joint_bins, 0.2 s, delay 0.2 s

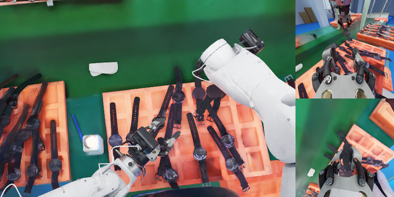R joints 35 -87 -77 -75 141 43 -9, 528 -259 157, 19 -31 -93, -84 -54 1, 19. L joints 48 -51 -2 -104 46 21 21, 369 -49 185, 62 -79 -1, -79 -62 -1, 46. Camera 191 37 1280, 24 -2 -97, -10 -99 0

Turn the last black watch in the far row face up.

118 133 120 138 90 107 153 0 128 128 128 128 128 128 128 97
